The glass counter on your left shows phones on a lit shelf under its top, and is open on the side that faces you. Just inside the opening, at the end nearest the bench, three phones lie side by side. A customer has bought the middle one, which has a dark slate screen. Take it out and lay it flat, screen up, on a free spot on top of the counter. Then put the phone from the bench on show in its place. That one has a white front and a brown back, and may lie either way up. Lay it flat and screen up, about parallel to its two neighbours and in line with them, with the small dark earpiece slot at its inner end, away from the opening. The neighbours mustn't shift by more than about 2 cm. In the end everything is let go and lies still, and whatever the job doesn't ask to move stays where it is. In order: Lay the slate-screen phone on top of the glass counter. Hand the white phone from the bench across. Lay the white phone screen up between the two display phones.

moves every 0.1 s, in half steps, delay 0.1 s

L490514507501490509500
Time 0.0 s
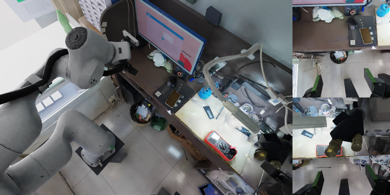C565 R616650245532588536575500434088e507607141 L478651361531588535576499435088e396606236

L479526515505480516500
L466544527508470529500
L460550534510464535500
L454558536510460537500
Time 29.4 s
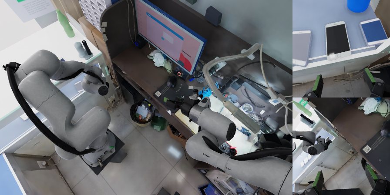C565 R529686336444552564580553527088e611615206 L390781407457573553577499563086e381629340

L532460462497498500500
L518486484e493492487
L502498496e486504491
L494502499
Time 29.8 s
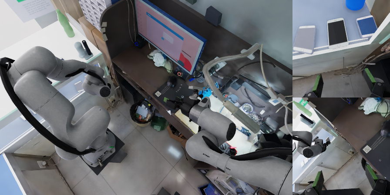C565 R529686336444552564580553527088e611615206 L394775403457574552577500564086e382622337

hold
L506500505
L504500502
hold
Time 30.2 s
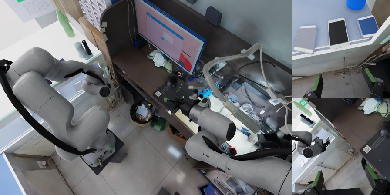C565 R529686336444552564580553527088e611615206 L394776403457574552577500564086e381623336

hold
hold
hold
hold
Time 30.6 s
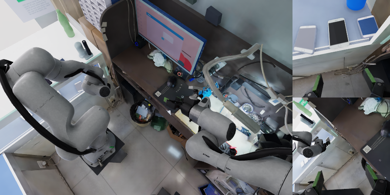C565 R529686336444552564580553527088e611615206 L394776403457574552577500564086e381623336

hold
hold
hold
hold
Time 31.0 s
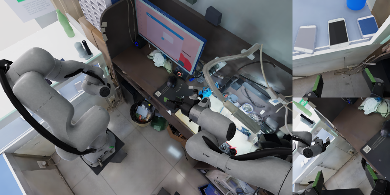C565 R529686336444552564580553527088e611615206 L394776403457574551577500564086e381623336

hold
hold
hold
hold
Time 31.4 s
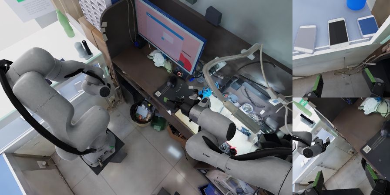C565 R529686336444552564580553527088e611615206 L394776403457574551577500564086e381623336

done
